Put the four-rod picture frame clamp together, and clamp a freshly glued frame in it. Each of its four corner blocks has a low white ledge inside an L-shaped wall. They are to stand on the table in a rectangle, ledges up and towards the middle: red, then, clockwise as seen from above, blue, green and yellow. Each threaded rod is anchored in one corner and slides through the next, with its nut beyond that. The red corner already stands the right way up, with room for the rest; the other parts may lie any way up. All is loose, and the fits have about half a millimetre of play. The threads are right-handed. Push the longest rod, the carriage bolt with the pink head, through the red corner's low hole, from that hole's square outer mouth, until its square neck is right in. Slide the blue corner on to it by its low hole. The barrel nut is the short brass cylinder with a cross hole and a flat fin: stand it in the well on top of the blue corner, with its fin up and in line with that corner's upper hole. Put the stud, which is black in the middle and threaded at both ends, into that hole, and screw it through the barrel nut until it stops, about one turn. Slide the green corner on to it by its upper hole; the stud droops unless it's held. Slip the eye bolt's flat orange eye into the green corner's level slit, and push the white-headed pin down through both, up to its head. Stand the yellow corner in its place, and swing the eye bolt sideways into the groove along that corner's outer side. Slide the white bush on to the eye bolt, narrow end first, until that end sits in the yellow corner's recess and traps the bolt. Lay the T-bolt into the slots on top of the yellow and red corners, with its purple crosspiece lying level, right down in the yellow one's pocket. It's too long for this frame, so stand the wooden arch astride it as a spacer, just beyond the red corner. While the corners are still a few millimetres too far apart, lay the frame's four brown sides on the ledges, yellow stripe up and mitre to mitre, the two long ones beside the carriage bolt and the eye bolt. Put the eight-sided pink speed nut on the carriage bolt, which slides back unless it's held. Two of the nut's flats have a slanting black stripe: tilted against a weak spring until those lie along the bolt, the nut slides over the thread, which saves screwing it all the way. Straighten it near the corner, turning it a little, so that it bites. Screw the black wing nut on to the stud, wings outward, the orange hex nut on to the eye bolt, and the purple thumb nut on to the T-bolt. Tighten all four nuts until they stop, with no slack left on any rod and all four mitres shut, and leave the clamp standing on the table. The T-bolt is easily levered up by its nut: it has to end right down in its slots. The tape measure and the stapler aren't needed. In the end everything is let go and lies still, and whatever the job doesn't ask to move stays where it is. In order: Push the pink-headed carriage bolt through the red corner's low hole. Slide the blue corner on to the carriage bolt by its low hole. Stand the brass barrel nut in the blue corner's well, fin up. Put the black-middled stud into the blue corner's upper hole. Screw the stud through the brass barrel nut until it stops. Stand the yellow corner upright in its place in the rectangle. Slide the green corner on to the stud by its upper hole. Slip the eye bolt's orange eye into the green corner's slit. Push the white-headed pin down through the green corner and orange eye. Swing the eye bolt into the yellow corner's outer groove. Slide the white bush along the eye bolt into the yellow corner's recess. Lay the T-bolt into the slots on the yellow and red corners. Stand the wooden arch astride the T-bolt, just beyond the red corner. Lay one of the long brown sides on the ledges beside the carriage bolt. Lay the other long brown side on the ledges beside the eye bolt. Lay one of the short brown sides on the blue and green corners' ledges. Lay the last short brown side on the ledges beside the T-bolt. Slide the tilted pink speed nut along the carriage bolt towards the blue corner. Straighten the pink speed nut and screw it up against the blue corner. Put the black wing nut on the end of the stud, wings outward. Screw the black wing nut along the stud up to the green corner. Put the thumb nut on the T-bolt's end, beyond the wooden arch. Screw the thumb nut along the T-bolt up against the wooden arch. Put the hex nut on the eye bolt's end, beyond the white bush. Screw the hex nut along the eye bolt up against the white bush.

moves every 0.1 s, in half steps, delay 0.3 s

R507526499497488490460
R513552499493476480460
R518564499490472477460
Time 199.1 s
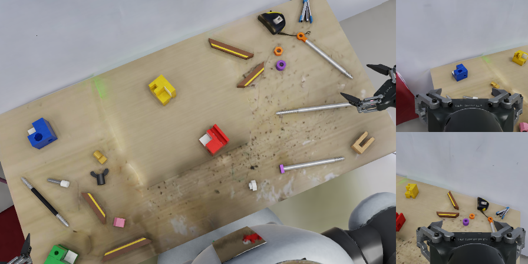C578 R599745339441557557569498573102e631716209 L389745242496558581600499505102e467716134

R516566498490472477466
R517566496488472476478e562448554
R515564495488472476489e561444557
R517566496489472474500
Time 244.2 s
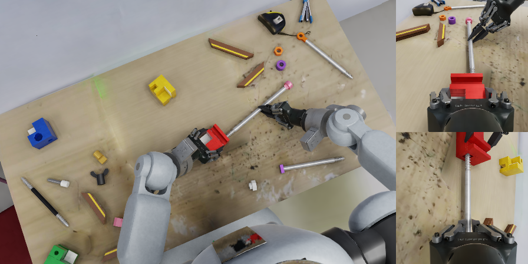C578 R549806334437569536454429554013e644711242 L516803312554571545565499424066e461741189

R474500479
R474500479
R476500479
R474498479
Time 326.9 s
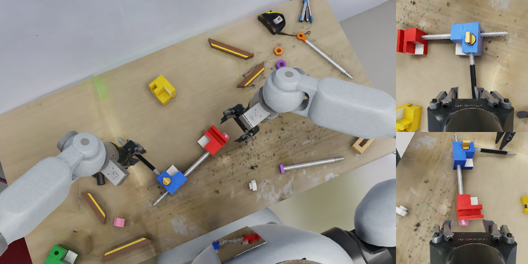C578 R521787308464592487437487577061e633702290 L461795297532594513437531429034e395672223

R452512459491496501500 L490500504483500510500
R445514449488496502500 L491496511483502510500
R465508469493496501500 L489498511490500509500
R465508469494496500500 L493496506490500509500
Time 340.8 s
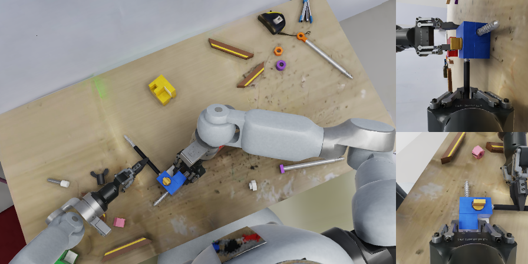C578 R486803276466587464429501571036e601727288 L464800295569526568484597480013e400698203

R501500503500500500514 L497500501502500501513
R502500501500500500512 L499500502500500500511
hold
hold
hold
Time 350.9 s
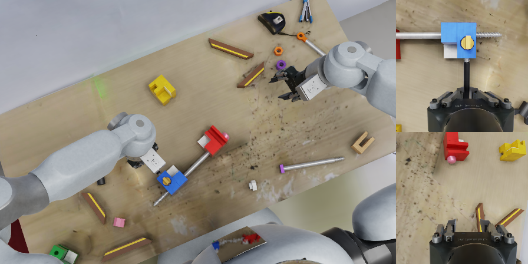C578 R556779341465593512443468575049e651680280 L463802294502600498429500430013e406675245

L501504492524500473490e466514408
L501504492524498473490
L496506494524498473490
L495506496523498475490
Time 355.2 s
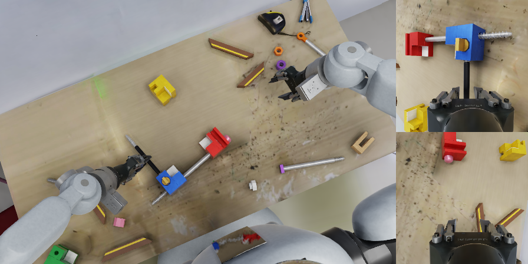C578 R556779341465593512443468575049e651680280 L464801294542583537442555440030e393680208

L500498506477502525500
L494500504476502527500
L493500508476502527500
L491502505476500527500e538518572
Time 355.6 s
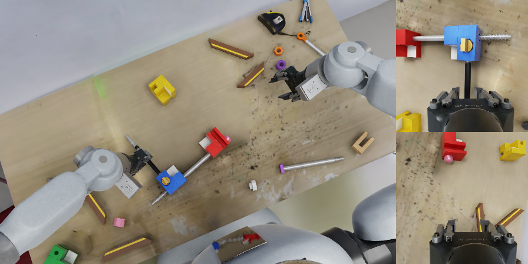C578 R556779341465593512443468575049e651680280 L464802294525595519433531433030e396681221

L490504504476500527500e545520570
L494504504475500524500
L493502508476500527500
L489502506475500529500
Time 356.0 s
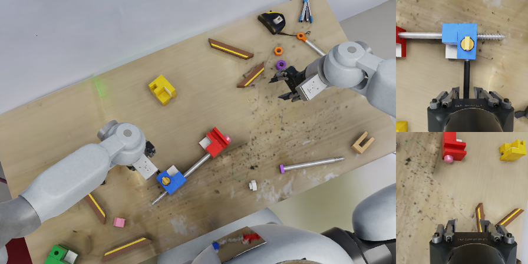C578 R556779341465593512443468575049e651680280 L464802294505600501428504430030e404683237

L490502503476500527500
L488502504476500527500
L489502500475500529500e587486579
L494502498483500521500e571476564
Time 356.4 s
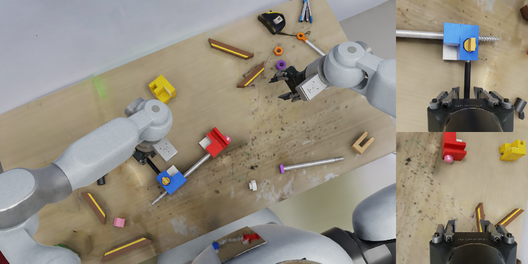C578 R556779341465593512443468575049e651680280 L464802294486597482429477433030e417685253

L488496504491500516500
L488498497493498512500
L498500499496500505500e521488517
L496502498e509486510
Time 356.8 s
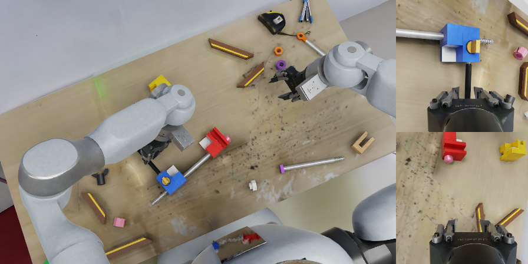C578 R556779341465593512443468575049e651680280 L464802293471590468434457439030e431684266

L491498505
L496500500
L496500500
L496500500
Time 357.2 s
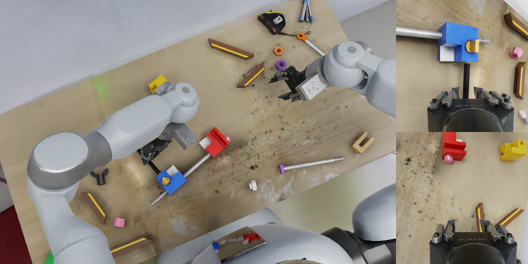C578 R556779341465593512443468575049e651680280 L463802292468588465436453440030e435682269

hold
hold
hold
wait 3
L498500504499502502500
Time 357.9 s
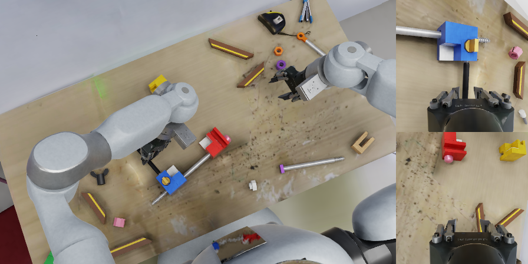C578 R556779341465593512443468575049e651680280 L463802292468588465436453440030e435682269

L496500505497504503500
L498500504497506503500
L499502502498506504500e526480521
Le520478519
L498498506
L499500502499500502478
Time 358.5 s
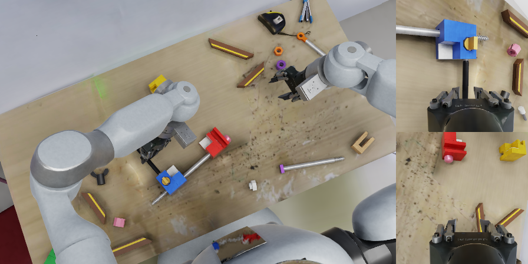C578 R556779341465593512443468575049e651680280 L463802293466587465435451442030e436682270

L502500501500500500478
L501500498500500500486
hold
hold
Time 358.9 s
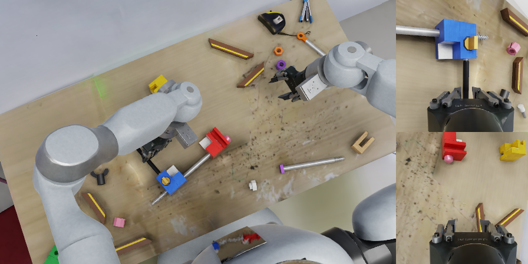C578 R556779341465593512443468575049e651680280 L462802293464587465434450443017e439680272

hold
L502498494505500493490
L506496492510500487490
L506496490517500479504
L510498491522500472500
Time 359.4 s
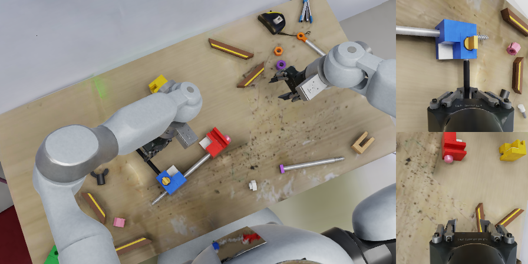C578 R556779341465593512443468575049e651680280 L463802293465587466434451443012e437679271

L509498493524500469490e418468447
L509498493524500469490e421474440
L509498493523500470504
L507500492523500470500
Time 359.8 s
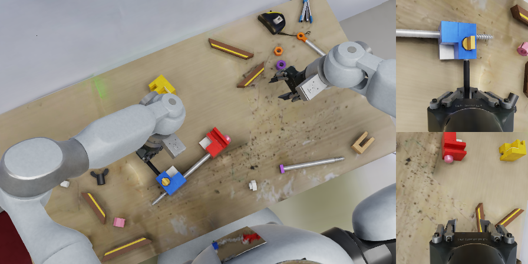C578 R556779341465593512443468575049e651680280 L463802293480596479429471436012e423674263

L507500494523502470490
L505500493525500471490
L502502494525500471504e445510406
L500502494523500470500e454514406
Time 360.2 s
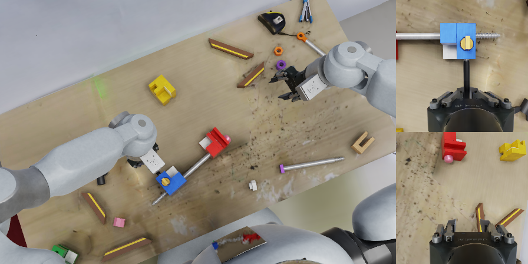C578 R556779341465593512443468575049e651680280 L463802294502600498426500433012e408671248

L498504495523498470490
L496504494523498470490
L495506496522498472504
L493508495522498472500
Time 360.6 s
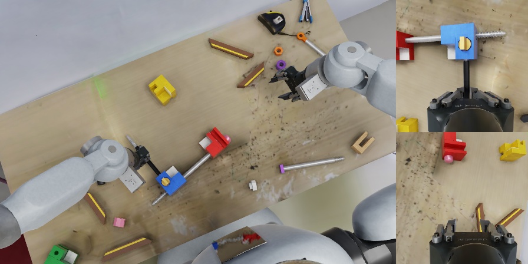C578 R556779341465593512443468575049e651680280 L464802294524596517429529436012e397672230

L491510496524498473490
L489510495524498473490
L487512495522498472504e500532457
L484514496521496474500e504538465
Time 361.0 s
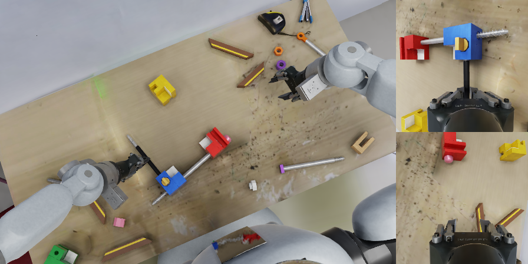C578 R556779341465593512443468575049e651680280 L464801294544583534439556444012e393674216

L484514496521496474490
L484516496523498475490
L486514497523498475504
L488512497521498476500
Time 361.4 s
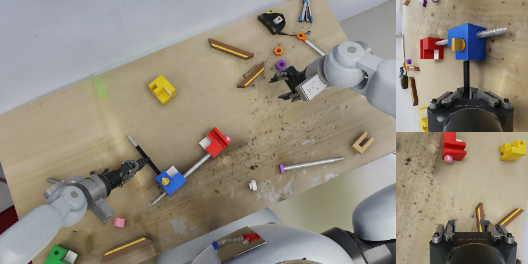C578 R556779341465593512443468575049e651680280 L465801294560563549455578456012e393680208

L494506500516498483490
L501498503512498487490
L502498501507500494518
L499500502503500499518
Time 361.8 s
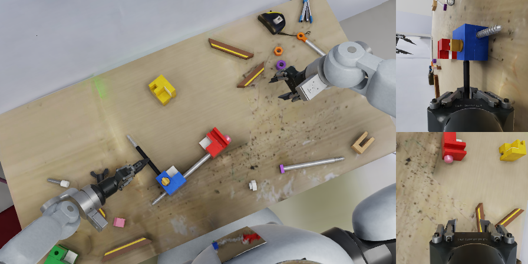C578 R556779341465593512443468575049e651680280 L465800294570542558471591469012e396689208

L499500502500500500515
L501500503500500500505
hold
hold
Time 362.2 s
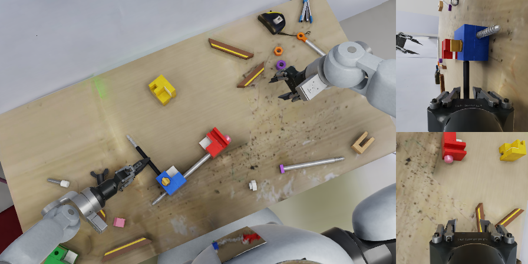C578 R556779341465593512443468575049e651680280 L465800294572535561477594474027e397692209

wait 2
L507494505495500507500
L511486505491500511500
L514480503484502517500
L513490499478502523500
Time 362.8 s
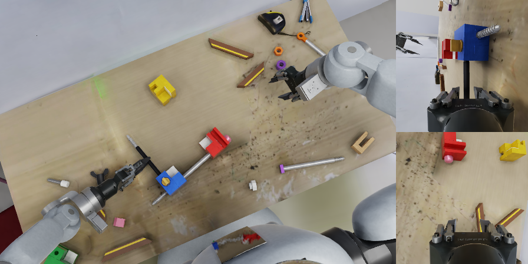C578 R556779341465593512443468575049e651680280 L465800294572535561477594474030e397692209

L513488501479502524500e486466481
L510492497479502524500e490474487
L506492500477502525500
L505492504479502526500
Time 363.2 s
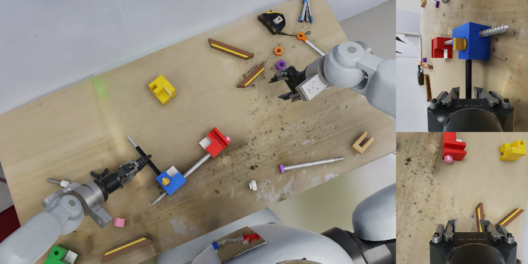C578 R556779341465593512443468575049e651680280 L465800295564555554461583460030e394683207

L507494505479504524500
L506496500477504525500
L503496503479502526500
L505496504479502526500e509504541
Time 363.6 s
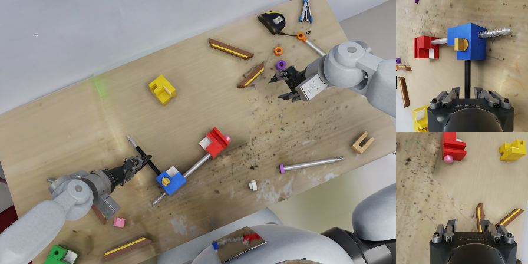C578 R556779341465593512443468575049e651680280 L465801294551576541445565447030e392679208

L503498503479502526500e514510549
L502498505479502526500
L498500504479502526500
L497500507479502526500
